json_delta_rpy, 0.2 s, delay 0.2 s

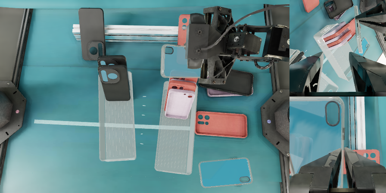R 121 -113 255, 34 56 -76, 92 -2 40, 2. L 176 75 375, 0 -70 -71, -50 -61 61, 33. Camera -158 -31 790, 28 3 -96, 4 -100 -2

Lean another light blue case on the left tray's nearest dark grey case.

{"right": {"position": {"x": 12.0, "y": 10.1, "z": 7.5}, "rotation": {"roll": 4.5, "pitch": 3.1, "yaw": -6.4}, "grip": 0.00}, "left": {"position": {"x": 0.4, "y": -0.4, "z": 0.2}, "grip": 0.48}}
